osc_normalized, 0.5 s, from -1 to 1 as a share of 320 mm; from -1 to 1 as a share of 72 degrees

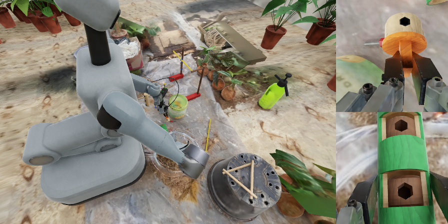R 253 -61 28, 3 62 -79, 100 -4 0, 52. L 316 138 70, 23 -32 -92, -90 30 -33, 10. Camera 61 -565 1149, 21 56 -80, 94 -35 0

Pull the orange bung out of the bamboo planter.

[0.000, -0.001, 0.000, 0.000, 0.000, 0.000, 0.78, 0.255, -0.109, -0.005, 0.453, -0.239, -0.304, 1.00]
